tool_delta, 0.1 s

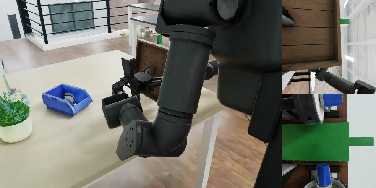R 52 372 905, -78 -14 -61, -62 1 79, 82. L 84 360 859, 77 -19 61, 62 0 -79, 84. Camera 551, 0 47 88, 100 0 0

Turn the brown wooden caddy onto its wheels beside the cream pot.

R504500502500501499515 L499501500500500500486
